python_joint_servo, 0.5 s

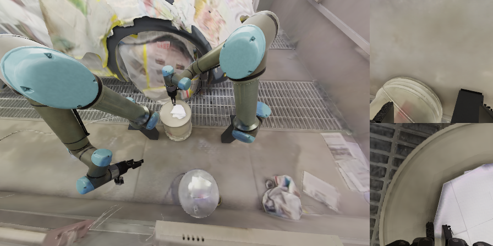R joints 146 -62 107 -132 -86 -45, 183 145 400, -10 -3 -99, -97 -20 11, 11. L joints 244 -73 135 -120 -85 150, -297 366 363, 43 -30 -85, 1 94 -33, 88. Camera -352 5 1147, 43 4 -90, 5 -100 -2
right.servo_j([2.550, -1.081, 1.874, -2.300, -1.503, -0.787])
right.gripper.move(0.011)
left.servo_j([4.263, -1.278, 2.351, -2.100, -1.479, 2.619])
left.gripper.move(0.088)

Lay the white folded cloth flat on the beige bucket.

right.servo_j([2.544, -1.076, 1.868, -2.296, -1.504, -0.793])
right.gripper.move(0.000)
